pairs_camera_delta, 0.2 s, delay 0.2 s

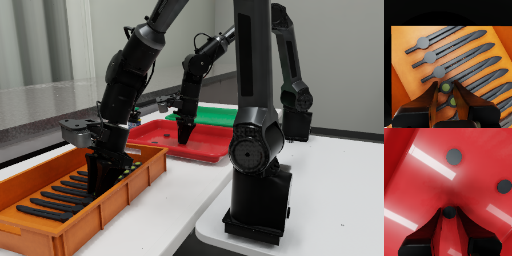R -29 32 912, -16 96 24, -15 -26 95, 20. L -181 115 589, -27 96 2, -67 -20 71, 26. Camera 293, 0 -96 -27

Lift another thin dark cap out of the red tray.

R: position x=+2 y=-11 z=-3 rotation rx=-0.6 ry=+0.5 rz=-0.1 grip=-6 | L: position x=+0 y=-17 z=-5 rotation rx=+0.0 ry=+0.1 rz=-0.2 grip=-1
